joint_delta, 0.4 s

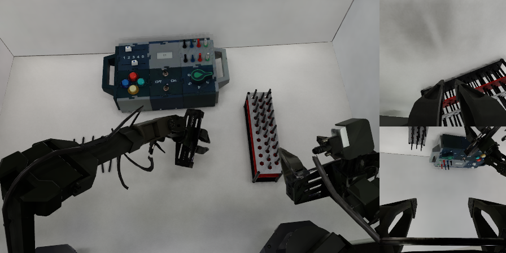R joints 31 -72 46 -17 63 20, 168 -247 385, 79 22 -57, -23 97 6, 71. L joints -43 29 14 -41 28 -78, 317 -100 79, 8 -50 -86, 91 -32 27, 13. Camera -31 -39 931, 43 -2 -90, -9 -100 -2

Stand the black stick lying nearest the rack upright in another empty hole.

L520448619500404637501
